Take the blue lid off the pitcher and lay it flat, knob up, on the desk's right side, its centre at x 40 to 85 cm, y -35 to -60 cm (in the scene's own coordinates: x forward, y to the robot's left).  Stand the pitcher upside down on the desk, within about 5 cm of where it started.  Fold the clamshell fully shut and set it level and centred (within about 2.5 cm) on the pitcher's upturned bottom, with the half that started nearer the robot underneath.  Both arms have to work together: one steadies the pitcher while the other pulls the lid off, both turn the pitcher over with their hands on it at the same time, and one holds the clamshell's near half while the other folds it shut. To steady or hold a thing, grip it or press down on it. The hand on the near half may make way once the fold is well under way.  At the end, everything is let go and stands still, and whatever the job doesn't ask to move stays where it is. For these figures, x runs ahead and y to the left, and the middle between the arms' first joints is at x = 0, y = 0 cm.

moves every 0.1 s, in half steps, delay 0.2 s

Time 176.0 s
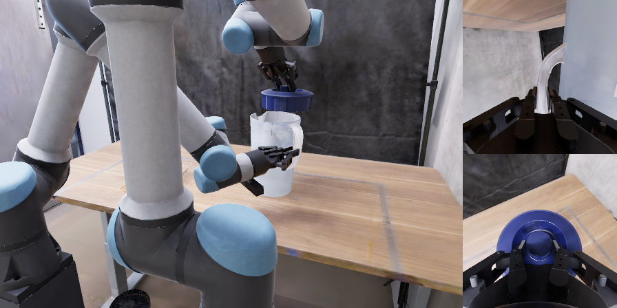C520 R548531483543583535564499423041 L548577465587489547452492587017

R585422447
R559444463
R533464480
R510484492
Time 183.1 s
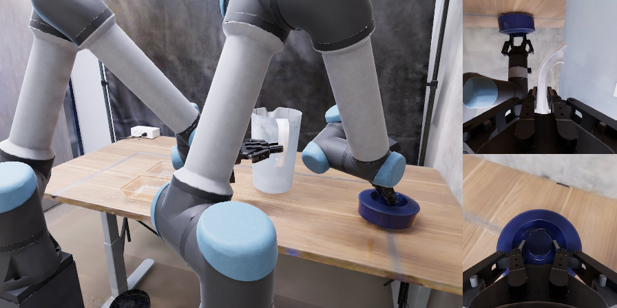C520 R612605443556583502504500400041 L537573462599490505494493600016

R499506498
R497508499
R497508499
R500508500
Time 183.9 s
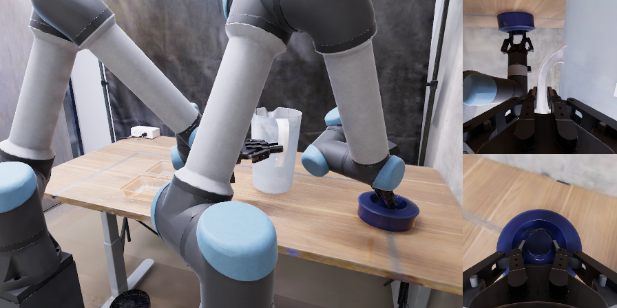C520 R612607443556583502504500400041 L537573462599490505494493600016

R500506500
R498508501
R500500500
hold
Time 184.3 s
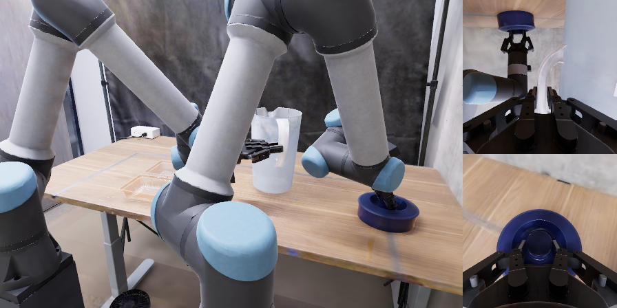C520 R613608443556583502504500400041 L537573462599490505494493600016

R500498500
hold
hold
R500498500500500500520
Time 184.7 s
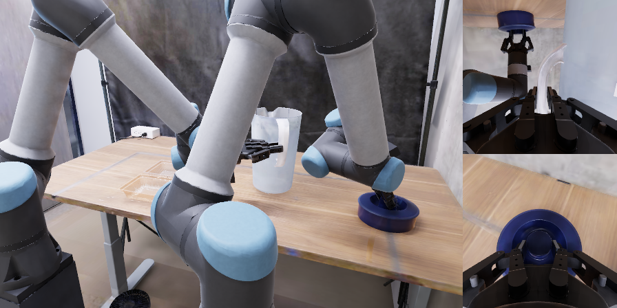C520 R613608443556583502504500400041 L537573462599490505494493600016

R500498500500500500520
R500498500500500500520
R500498500500500500515
hold
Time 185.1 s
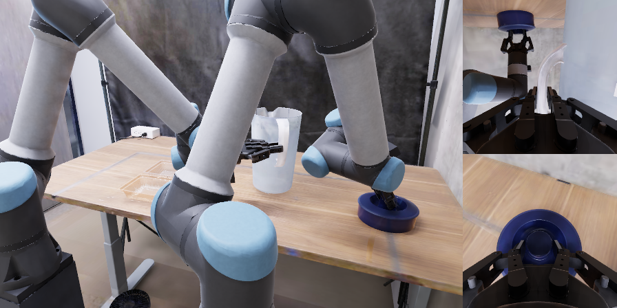C520 R613608443556583502504500400060 L537573462599490505494493600016

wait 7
R500490500
R500480500
R498460505500500506523
R494450508499500511523
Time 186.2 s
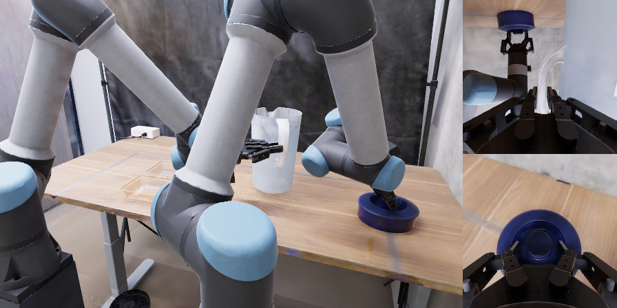C520 R612606443556583502504500400062 L537573462599490505494493600016

R487448517500500525522
R480458522499500534509
R476462527498500543500
R476466527498500543500
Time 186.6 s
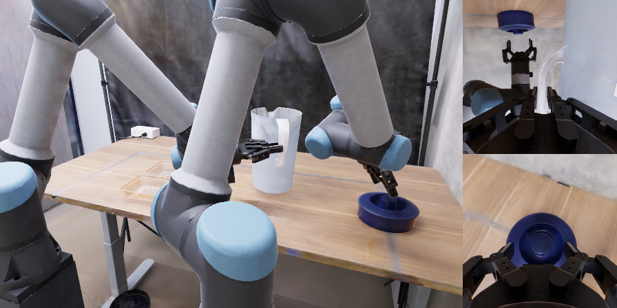C520 R610598445544590502504500400084 L537573462599490505494493600016

R479468524499500540500
R482472521500500536500
R487482513499500522500
R494492508499500511500
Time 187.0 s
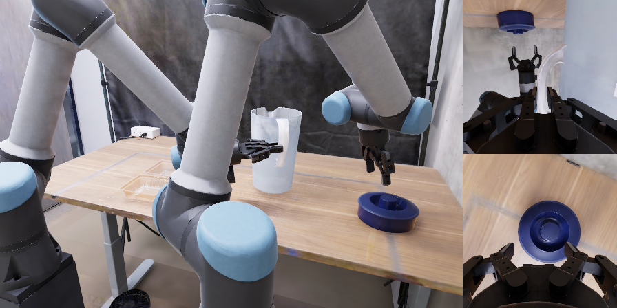C520 R606592450520598501505500400084 L537573462599490505494493600016

hold
hold
R499504498
R499504498
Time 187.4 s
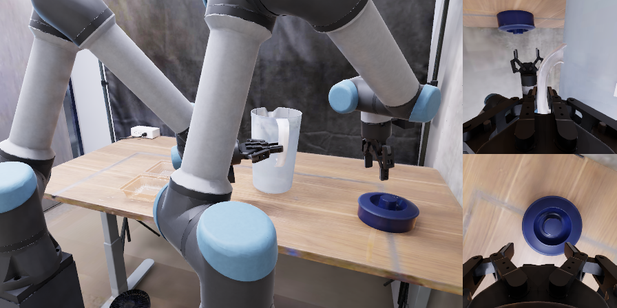C520 R606590451516599501505500400084 L537573462599490505494493600016

R500504500
R498504501
R498504501
R497504499
R497504499
R497504499
R498504501
R498504501
hold
R497504499
R497504499
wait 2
R499504503
R496506506498498505500
R491512510498496511500
R484518514496494518500
R477524520495492523500
R471526525493490528500
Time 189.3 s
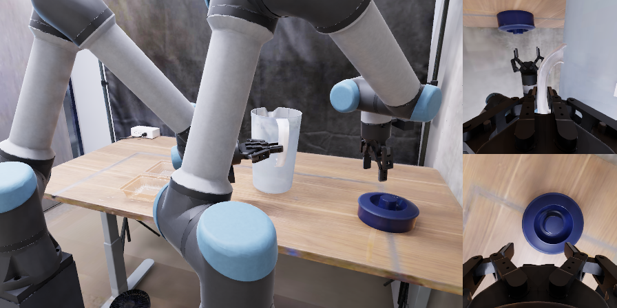C520 R604592452509600500506499400084 L537573462599490505494493600016

R465528527493486534500
R457528528492486539500
R451526530494486542500
R445522532492488545500
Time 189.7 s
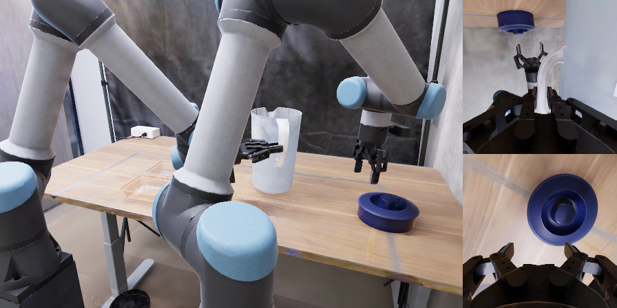C520 R598597456490599495514497401084 L537573462599490505494493600016

R441516531493488547500
R437510532492488551500
R433504532495490553500
R431496534494492555500
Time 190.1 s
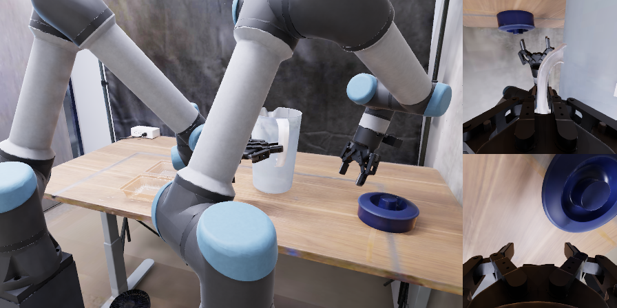C520 R587600461462592489522497402084 L537573462599490505494493600016

R431488532493494553500
R434480536493496553500
R436474535493498553500
R439468538493502553500
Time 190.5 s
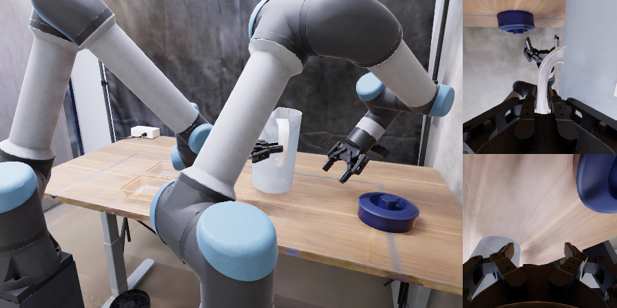C520 R575598467434573483526502403084 L537573462599490505494493600016

R444462540493504553500
R450460540494506549500
R455458541493508547500
R461458541492510543500
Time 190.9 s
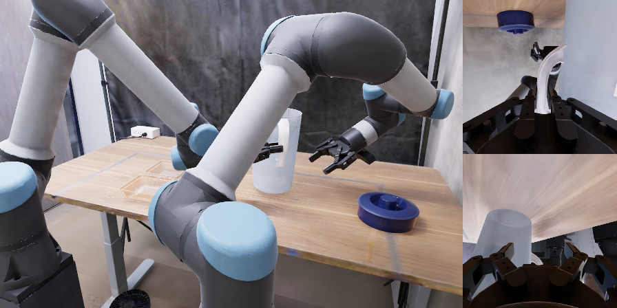C520 R565591474414547483522506403084 L537573462599490505494493600016

R466458543491510541500
R472462541490510537500
R476464540490510533500
R481468538491512529500
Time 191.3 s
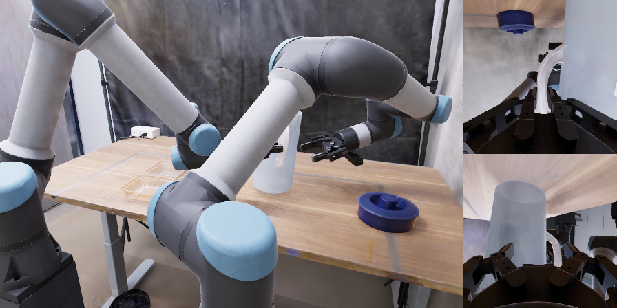C520 R559583481403522487515505401084 L537573462599490505494493600016

R485472535491510524500
R487478530493508522500
R490484525495506516500
R494490519496506512500
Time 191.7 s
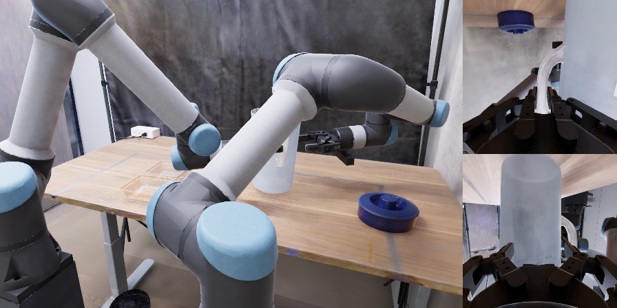C520 R556577487400506492508501400084 L537573462599490505494493600016

R496496512498504507500
R498500505
hold
hold
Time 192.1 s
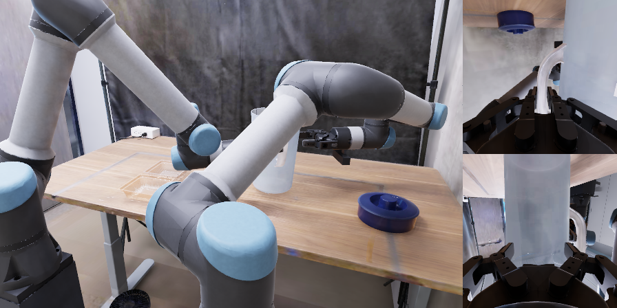C520 R555575490400500495505500400084 L537573462599490505494493600016

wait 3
R496500501
R492500501
R492500501
R491500499
R491496499
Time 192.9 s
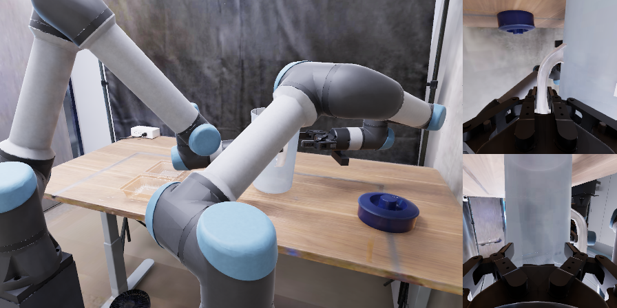C520 R554576490400499495505500400084 L537573462599490505494493600016

R489496499
R491494499
R492494501
R491494499
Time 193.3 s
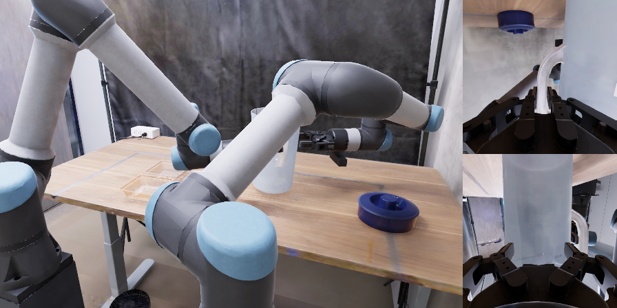C520 R553576490400499495505500400084 L537573462599490505494493600016

R492494501
R493492498
R494492500
R494492500
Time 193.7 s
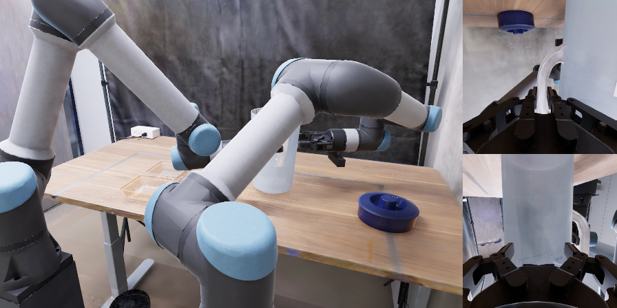C520 R552576490400499495505500400084 L537573462599490505494493600016

R493492498
R493492498
R491492499
R491492499
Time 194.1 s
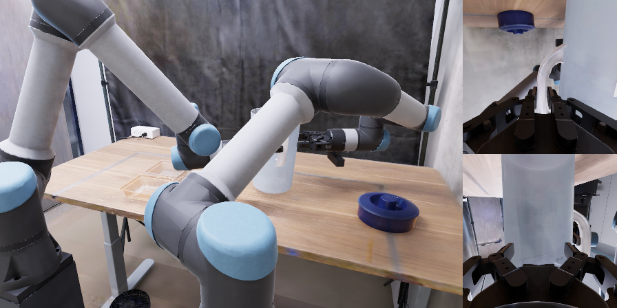C520 R551576490400499496504500400085 L537573461599490505494493600017

R490492497
R490492497
R492492496
R493492498
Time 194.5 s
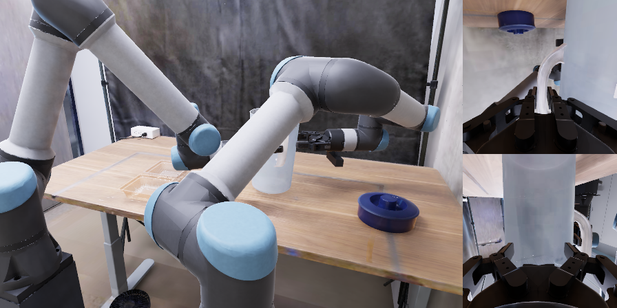C520 R550576490400499496504500400085 L537573461599490505494493600017

R495492498
R495492498
R495492498
R495492498
R495492498
R497492497
R497492497
R497492497
R497492499499498498500
R500490500 L501498502497500499490
R500490500491498499500 L499488503491500499490
R499490498485498499500 L499482503485500499490
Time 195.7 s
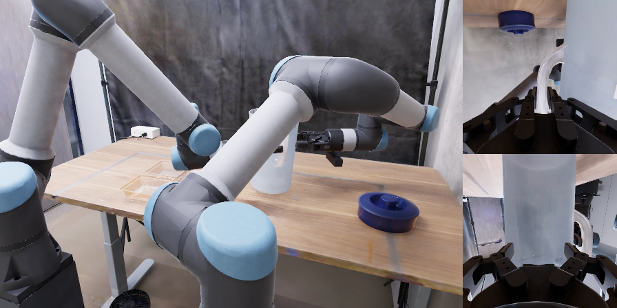C520 R550576490400500496504499400085 L537573461599490505494493600017

R497490499477500500500 L499472504478500499490
R499490498474500498500 L502466506476500498490
R499488498474500498500 L502462506474500498490
R499488496473498497500 L502462506473500497490
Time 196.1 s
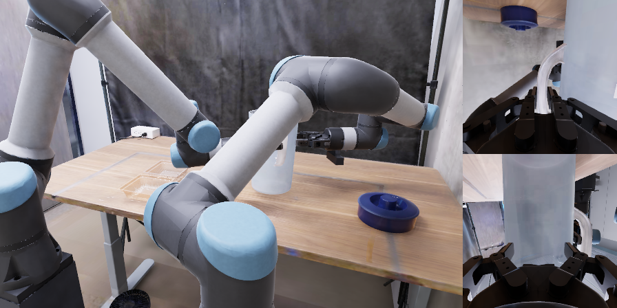C520 R550575490400500496505488401085 L536570462599490506494505600017

R499488498473498497500 L501460508472500497490
R499486498472500497500 L501458508472500497490
R499488498470500498500 L502458512470500498490
R499490496468500498500 L500460513467498497490
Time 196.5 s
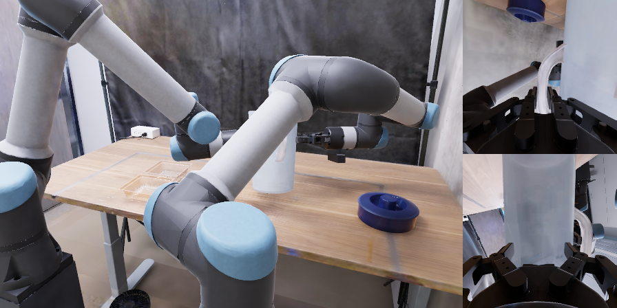C520 R550575490400500495505471405084 L536564463599491508495522597017

R499492498470500498500 L500466513471500495490
R499494496468500498500 L499468515469500496490
R499498498465500497500 L502468518467500497490
R499496496472500497500 L501472515472500497490
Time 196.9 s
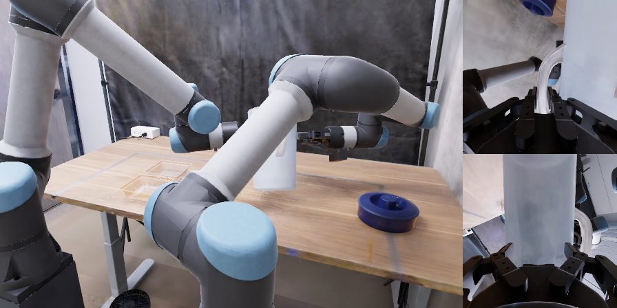C520 R550574490400500495504453412085 L536560466599491510495540592017

R499500498472500497500 L502474518472500497490
R499502496468500498500 L501474521467500497490
R501500497472498499500 L500478519472500497490
R501502496472498499500 L498480520472500497490
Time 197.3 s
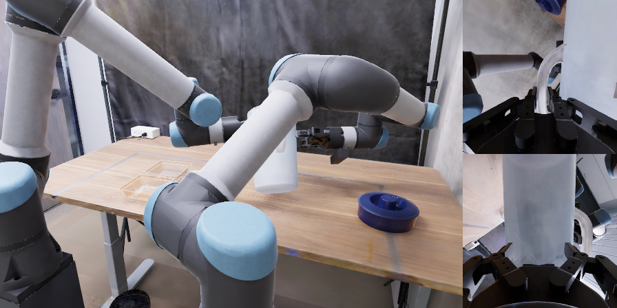C520 R550575490400500495503436423085 L536556469599492511495558582017

R499504496468500498500 L500482523470500498490
R499506496470500498500 L501484521472500497490
R499504498470500498500 L500486523472500497490
R501504497470498498500 L500486525470500498490
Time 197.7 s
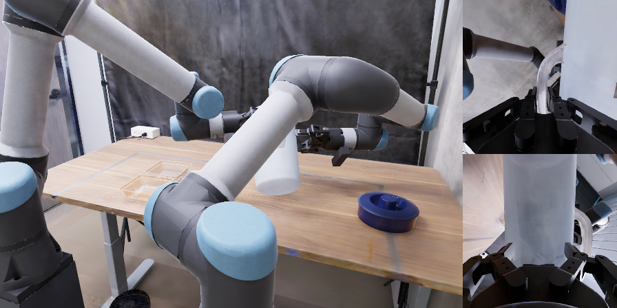C520 R550576489400500495503422437085 L536554473599494513495572569017

R499504498472500499500 L500488523472500499490
R499506498472500499500 L500492523472500499490
R499508498470500498500 L498494526470500498490
R499506498470500498500 L500494525472500497490
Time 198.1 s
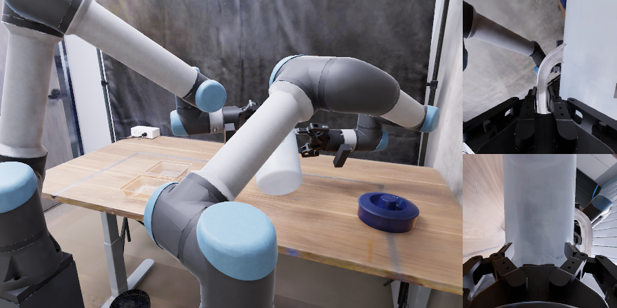C520 R550577489400500495503414450084 L535552476599495514496582557017

R499508498472500497500 L500496525472500497490
R499508498470500498500 L501498527470500498490
R501508497470500498500 L501496527470500498490
R501506497470500500500 L500498525472500499490
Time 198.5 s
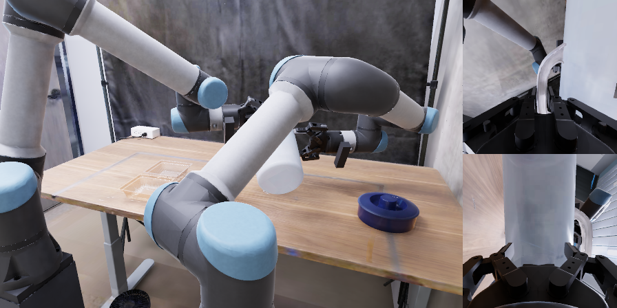C520 R550579489400500495501405468084 L535552482599497515497592539017

R499508496470500500500 L501500527472500497490
R499508498472500499500 L501502527472500497490
R501508497472500497500 L501504527472500497490
R501508497470500498500 L502504529470500498490
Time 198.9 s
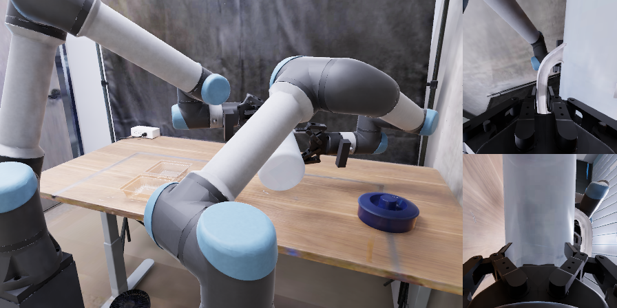C520 R549580489400500495501401485085 L535553486599498516498598522017

R501508497470500498500 L501504527472502499490
R501508497470500500500 L501506527472502497490
R501508497470500498500 L501508527472500497490
R501508497470500498500 L501510527470500498490
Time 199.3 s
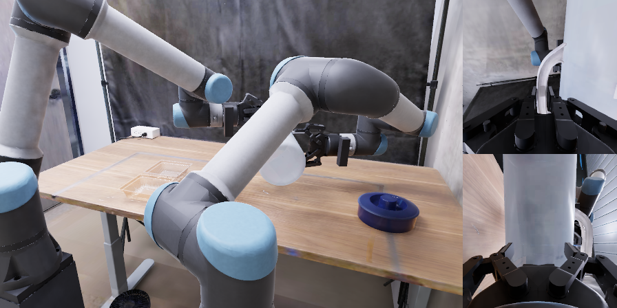C520 R550581489400500495500400503084 L535554491599501515499600505017

R501508497470500498500 L500510525472500499490
R501506497470500500500 L501510527470500498490
R501508497470500500500 L500510525472500497490
R501508497472500499500 L500512525472500497490
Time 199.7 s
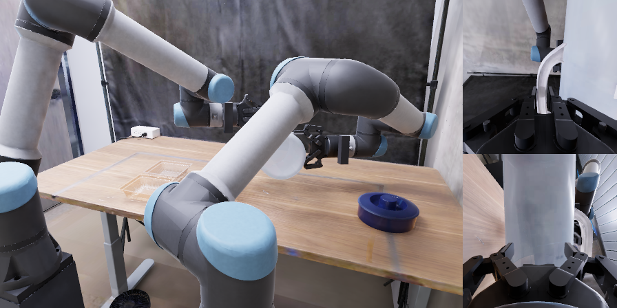C520 R550582489400500495499402522084 L534556496599503516500599486017

R501508497470500498500 L502514525472502497490
R499508498470500498500 L502516525470500498490
R499508496470500498500 L502518523470500498490
R499508496470500500500 L502518523472500497490
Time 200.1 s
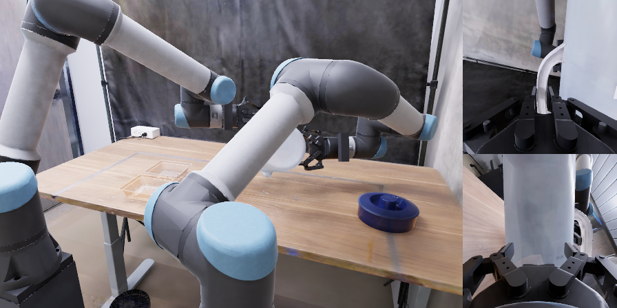C520 R550583489400500495498408539085 L534560501599504515501595468017

R501510497470500498500 L502520523472502497490
R501508497470500498500 L502520523472500497490
R501508497470500498500 L501520521472500499490
R499506496470500500500 L501520521470500498490
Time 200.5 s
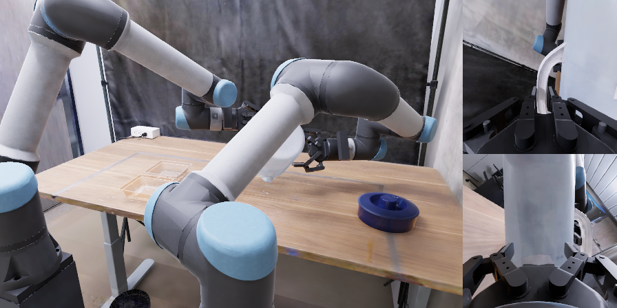C520 R550585488400500495497417556084 L534564505599506514502587451017

R501506497470500500500 L501522521470500498490
R501506497470500498500 L503524520470500498490
R501508497470500498500 L502522518472500497490
R501506497470500498500 L502524518472500497490
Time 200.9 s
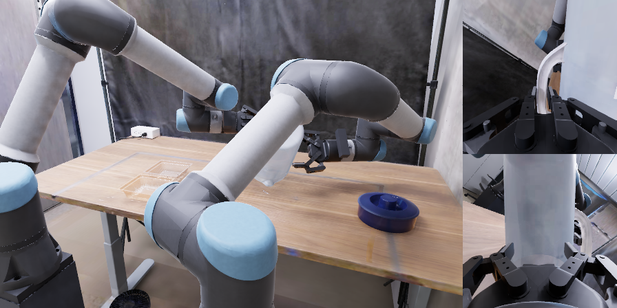C520 R549586488400500495496429570084 L534568508599508513502576435017

R501504497470500500500 L501522516472500497490
R501506497470500500500 L501524516472500497490
R501508496472500499500 L501524515472500497490
R501508496472500497500 L502526512473500497490
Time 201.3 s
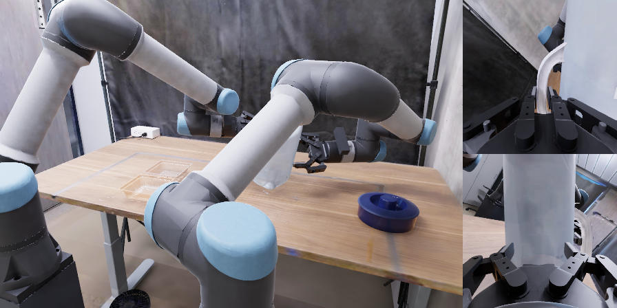C520 R549587488400500495496443582084 L533574511599509511503563423017

R501510497474500498500 L504526511474500498490
R501506497478500499500 L503518509482500498490
R501506497480500498500 L503518509482500498490
R501508497478500499500 L503520508482500498490
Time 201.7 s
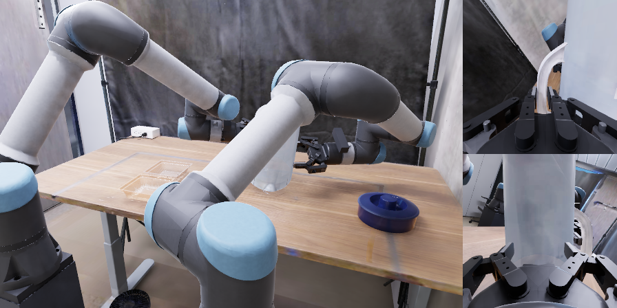C520 R549588488400500495495456590084 L533579512599510510503550413017

R501510497476500498500 L501526510476500498490
R501510497478500499500 L501524508478500497490
R501510497480500498500 L503526508480500496490
R501510497480500498500 L502524506482500498490
